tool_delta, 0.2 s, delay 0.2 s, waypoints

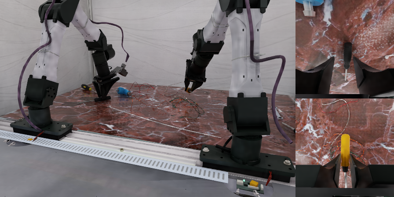R 176 231 938, -14 68 72, 98 22 -2, 20. L -213 285 1024, 21 97 8, 54 -4 -84, 44. Camera 311, 0 28 96, 100 1 0

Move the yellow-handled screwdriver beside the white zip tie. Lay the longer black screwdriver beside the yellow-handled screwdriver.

R501500500500501500486 L493506507498497502501
